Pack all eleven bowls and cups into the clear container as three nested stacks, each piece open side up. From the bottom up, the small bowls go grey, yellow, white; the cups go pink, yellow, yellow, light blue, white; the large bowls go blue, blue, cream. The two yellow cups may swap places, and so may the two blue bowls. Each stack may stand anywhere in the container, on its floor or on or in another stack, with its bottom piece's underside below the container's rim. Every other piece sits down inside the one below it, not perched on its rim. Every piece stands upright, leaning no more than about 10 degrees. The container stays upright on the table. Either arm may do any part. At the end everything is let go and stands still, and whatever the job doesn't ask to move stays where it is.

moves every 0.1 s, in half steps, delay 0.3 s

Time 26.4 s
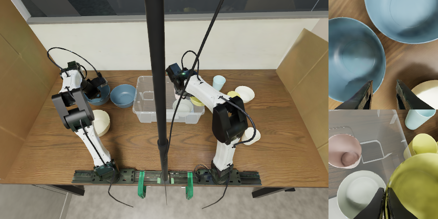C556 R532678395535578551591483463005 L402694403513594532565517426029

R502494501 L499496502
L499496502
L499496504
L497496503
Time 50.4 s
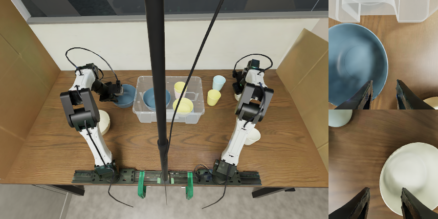C556 R610706416510593536597482519036 L430693394541590516503516401029

R495526507501500498500
R496522505
R495522502
R495522502
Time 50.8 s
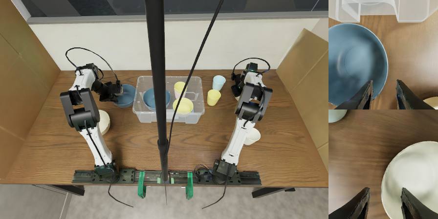C556 R610711416510593535597482519036 L430693394541590516503516401029

R497520503
R496520500
R496516500
R496512500
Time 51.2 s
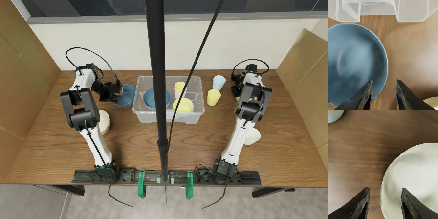C556 R610713417510593536597482519036 L430693394541590516503516401029

R496512500
R496510500
R496510500
R496506500
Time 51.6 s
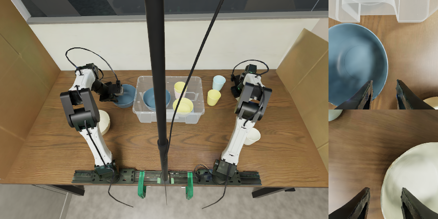C556 R610714417510593536597482519036 L430693394541590516503516401029

hold
hold
hold
hold
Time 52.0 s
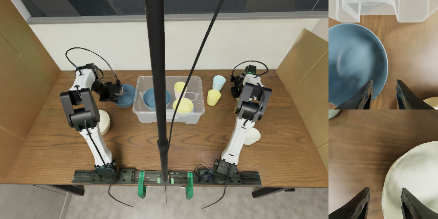C556 R610715417510593536597482519036 L430693394541590516503516401029

R500500500500502500465
R500498500500502500465
R500498500502500501489
hold
hold
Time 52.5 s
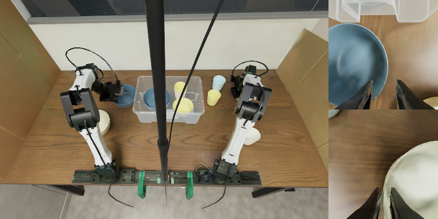C556 R610715417510593536597482519012 L430693394541590516503516401029

hold
R497466501504500500497
R499434504510500497497
R492400499512500496497
R486368497515498495497
R468340489517498494497
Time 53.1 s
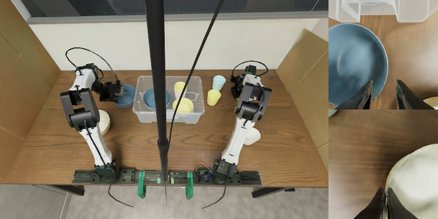C556 R611715417511593535597482518005 L430693394541590516503516401029

R452330481515498495497
R424340470510498495497
R405356463508500497497
R386366462508502497497
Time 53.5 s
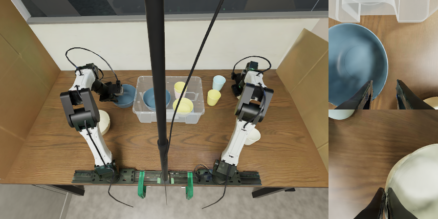C556 R607704412510594534597483519005 L430693394541590516503516401029

R374376455508504497497
R366392454508508497497
R360406452508510497497
R357424453508514497497
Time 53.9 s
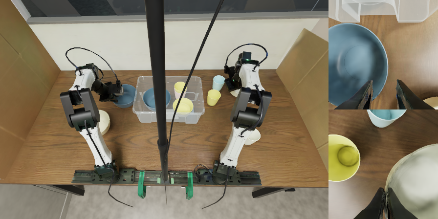C556 R588686405507594533596485523005 L430693394541590516503516401029

R357436455508516497497
R362454457508518497497
R368466459508520497497
R393478467508520497497
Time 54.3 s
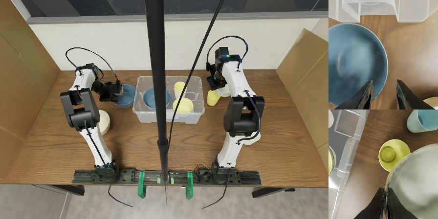C556 R561676398507595531596485525005 L430693394541590516503516401029

R413486470508522497497
R449490487510522497497
R471498497511522498497
R494498504510518497497
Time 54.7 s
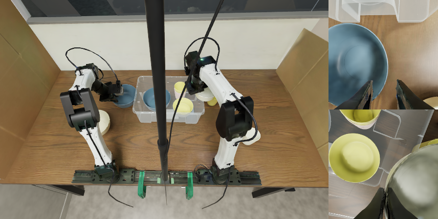C556 R536675390509595529596484524005 L430693394541590516503516401029

R505496504506512496497
R509490506506506496497
R508488507506504496497
R506488507506502496497
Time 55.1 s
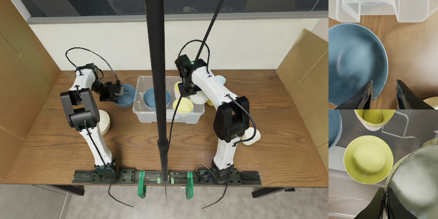C556 R530676388510595530598484516005 L430693394541590516503516401029

R506488507506502496497
R504490506506502496497
R502490505
R500490504
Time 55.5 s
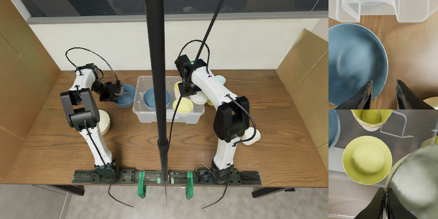C556 R531676388512595530598484514005 L430693394541590516503516401029

R499492502
R499492502
R497492501
R497494501
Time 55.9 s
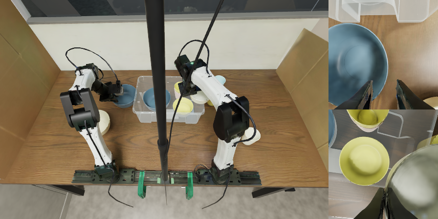C556 R531676389514594531597481513005 L430693394541590516503516401029

R499494502
R499494502
R500494500
R500494500
R500494500
R500494500
R500494500
R500494500
R500494500
R500494500
R500494500
R500496500
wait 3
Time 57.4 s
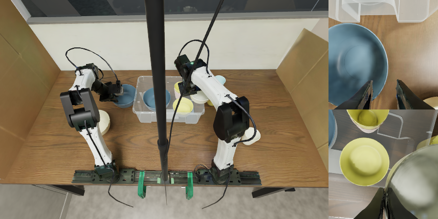C556 R531675389514594532597481513005 L430693394541590516503516401029

hold
R471506504498498499497 L507514498498502499507
R443512508498496499497 L517528496496502499507
R418542507494496498497 L523546496
R412588500486500492497 L527556498494502498500
R428626498485504490497 L527558498494500498500
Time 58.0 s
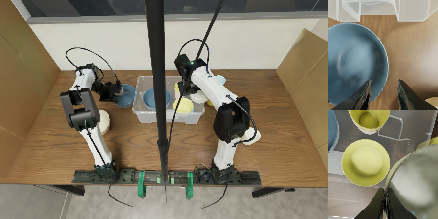C556 R529673389512593535598482513005 L430694394541590516503516401034

R444636502488508491497 L524562499493500497500
R476638495489508489497 L515556500493498497500
R501648487485508488497 L508548501
R511630487485506488497 L506536502496500499500
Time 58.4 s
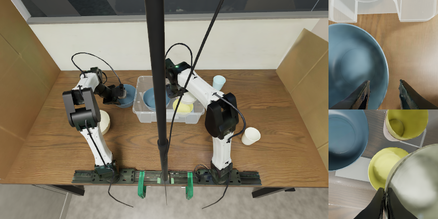C556 R513681391509593535597484517005 L433701395541590517503518402035

R513606488489506489497 L506532502
R513582488491504490497 L506528500
R516572487489502489497 L507528498
R517566483487502489497 L508522497
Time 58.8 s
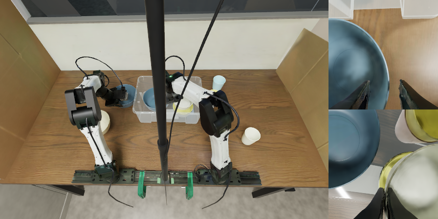C556 R510694392510593535598485514005 L433706396541590517503517402035

R515562482487502489497 L508520497
R516560481487502489497 L508516497
R518558481487502489497 L508516497
R518558481485502488497 L508516497
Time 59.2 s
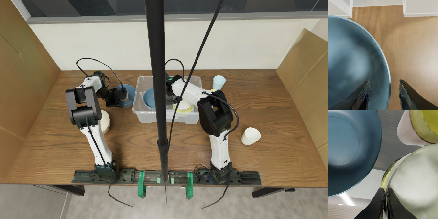C556 R509698393509592537598486513005 L433708396541590518503518402035

R518556481485502488497 L508516497
R513548484489500489497 L506512496
R511528489492500493497 L505506498
R504508495
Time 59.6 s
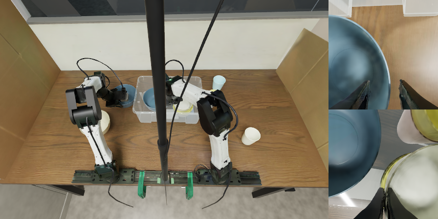C556 R509699393510593537598485512005 L433709396541590517503517402035

hold
hold
hold
hold
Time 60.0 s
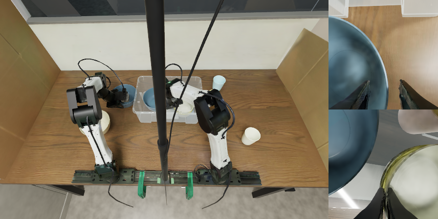C556 R511705391514594532597481513005 L434710396541590515503516401035

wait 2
R497498501502500501526 L500500500502500501465
R499496502502500501526 L500500500502500501465
R499496502502500501517 L501498498500500500488
hold
R487472510505500504500
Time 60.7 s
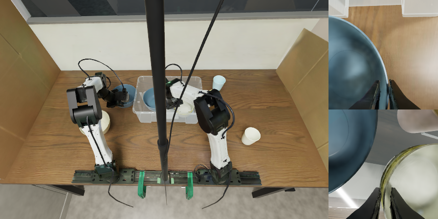C556 R512705391514594531597481513012 L434710396541590516503516401013

R478448517510498508500
R473424524512500509500 L490468513508498501496
R473410526513500510500 L481438527514498503496
R486398520512502509500 L470404538519498505496
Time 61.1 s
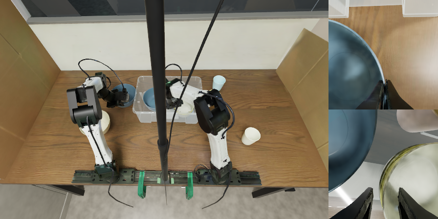C556 R511705391515594531597480513029 L434710396541590516503516401005

R499392513510502508500 L461376551526498506496
R520398510508504507500 L450352540526494506496
R537404510507504509500 L446340524521492506496
R565416510507506509500 L457334507516486504496
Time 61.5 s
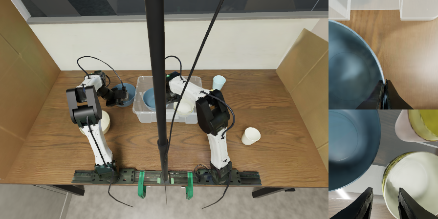C556 R509694392514594533597481513029 L433706397541590515504514401005

R587422515508506512500 L468332500514480503496
R607430523511506517500 L493336497514474503496
R622444522508502518500 L511340498516468504496
R632466524508500523500 L540356490513464505496
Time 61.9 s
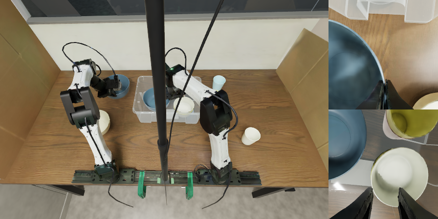C556 R515685392515594531598481510029 L428687397541590516509513401005

R634480525508498524500 L566372481509462504496
R629496522508494524500 L600394470506456502496
R622504522509492527500 L616408466506450502496
R614514521511490528500 L633438462504442501496
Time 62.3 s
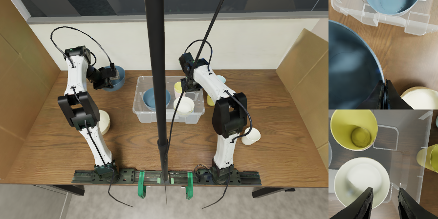C556 R537679398510593535599488501029 L431668395537590522523514404005

R612516522512490529500 L641468459499434502496
R598520523513488527500 L633504462495428502496
R587530524511486526500 L619526469495422502496
R564548518506484522500 L583540481499426504496
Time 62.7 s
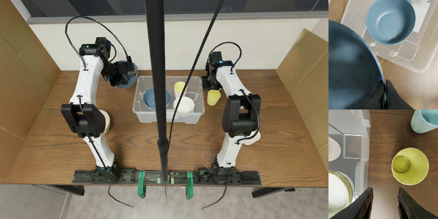C556 R561683404502592539600499495029 L455657390532590529539515409005

R546558514503484519500 L553544491503432503496
R522546511505484515500 L517530507509444504496
R507534509508486512500 L493514517514454501496
R499518504506488511500 L484492519515470500496
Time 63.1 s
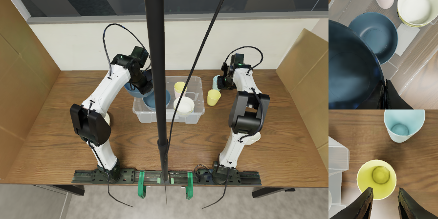C556 R578688409494589545600509495029 L481666384523592530560511421005

R496512499503490510500 L482478512513482501496
R499508497502494507500 L486468509514490501496
R499506497502494507500 L487466510514492501496
R501506496502496507500 L488466508514494501496
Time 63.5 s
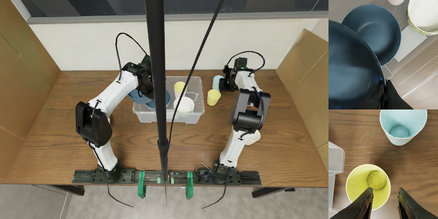C556 R580692411490588547599512500029 L483673385516593533574511434005

R501506496502496507500 L491466507514496501496
R501506496 L493470506513498501496
R499504497 L494480504508498501496
L497492503
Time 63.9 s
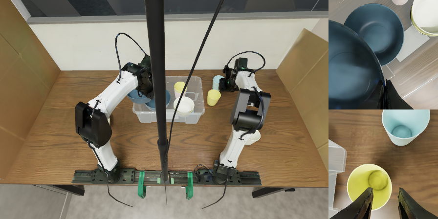C556 R580693411488587547599513501029 L482672385515592536576512436005

L500498504
hold
hold
hold
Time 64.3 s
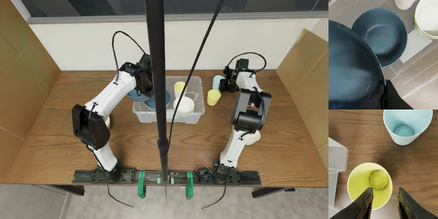C556 R580693410485587547599515503029 L481670386514591540577515438005

hold
R509510506498500499509 L525504512499502497496
R517522511498502499509 L548508521498504499496
R513528510498500499505 L575526534
R505526509 L585552540
R496518505 L576584536491498505496
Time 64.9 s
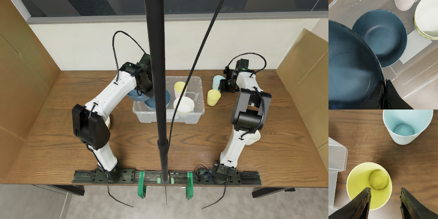C556 R580694410485587547599516503034 L482669386514591540577516438005

R492522499 L561602530491496507496
R493524497 L538614523493494506496
R490526498 L521622517494494504496
R491524501 L499628502491494507496
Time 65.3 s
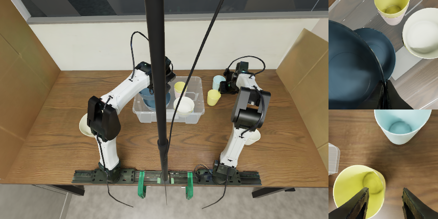C556 R582699411485587547599515502038 L497676392516591539575515435005

R491522501 L488630493488496508496
R490520503 L488604493491496507496
R489518502 L491578494493498506496
R490514503501500498500 L493560497493498506496
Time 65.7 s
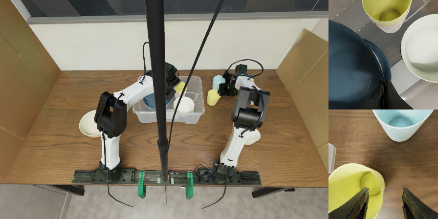C556 R582703411485587547599516502038 L502690396517589542576515437005

R490512503 L491554494493498506496
R491508501 L488552491491498507496
R491504501 L487548489491500507496
R491502501 L489544489491500507496
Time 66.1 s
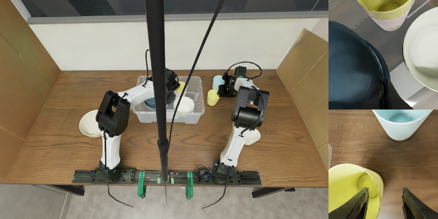C556 R582706411486587547599515502038 L503697397517589543577515438005

R493502502 L489542489491500507496
R493502502 L491540490491500507496
R493502502 L491540490491500507496
R493502502 L490534492493500506496
